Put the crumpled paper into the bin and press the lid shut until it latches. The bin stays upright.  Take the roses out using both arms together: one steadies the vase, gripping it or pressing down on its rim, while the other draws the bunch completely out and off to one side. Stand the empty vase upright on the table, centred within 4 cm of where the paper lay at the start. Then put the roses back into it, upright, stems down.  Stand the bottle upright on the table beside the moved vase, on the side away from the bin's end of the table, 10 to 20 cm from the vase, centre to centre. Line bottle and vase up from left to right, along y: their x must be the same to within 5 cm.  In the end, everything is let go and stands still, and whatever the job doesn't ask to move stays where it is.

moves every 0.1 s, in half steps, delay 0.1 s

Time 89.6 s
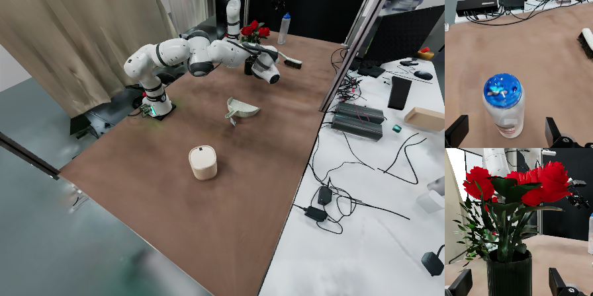C552 R563648584483498599599499517088e468602484 L641637762548571448426500432089e522533736

R490496472
R490496472
R492496472
R493494470
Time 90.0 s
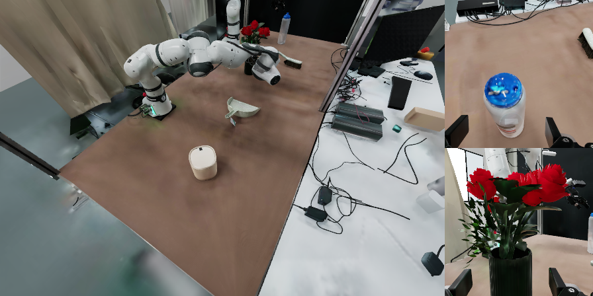C552 R563648582483498599599499517088e468602483 L641637763548571448427500432089e522533736

R493494475
R492494480
R490496486
R490496491
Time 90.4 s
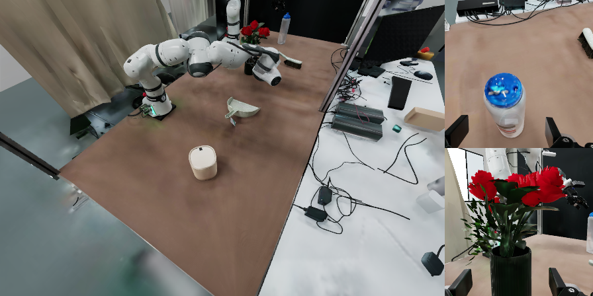C552 R563648579483498599599499517088e468602482 L641637763548571448427500432089e522533736

R490496491
R490496491
R490496491
R490496491
R490496491
R492496493
R492498498
